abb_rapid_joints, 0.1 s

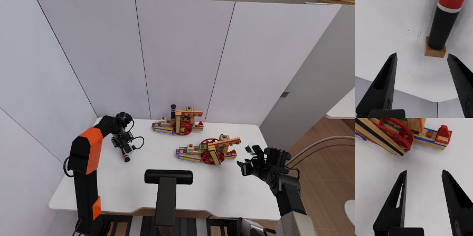R joints -17 65 -57 38 23 -23, 239 -331 183, 68 18 -71, 26 -97 1, 40. L joints -11 114 -95 55 6 134, 381 277 74, 23 6 -97, -58 81 -9, 59. Camera -100 -13 808, 70 -1 -72, 3 -100 4
T_ROB_R: MoveAbsJ [-16.8,65.5,-56.6,37.8,22.7,-23.1], vmax, fine, tool0;
T_ROB_R: g_MoveTo 39.8;
T_ROB_L: MoveAbsJ [-11.1,114.4,-95.5,55.2,5.7,134.2], vmax, fine, tool0;
T_ROB_L: g_MoveTo 58.7;

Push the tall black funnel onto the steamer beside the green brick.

T_ROB_R: g_MoveTo 39.9;
T_ROB_L: MoveAbsJ [-10.1,115.5,-96.1,55.8,7.0,136.5], vmax, fine, tool0;
T_ROB_L: g_MoveTo 59.9;
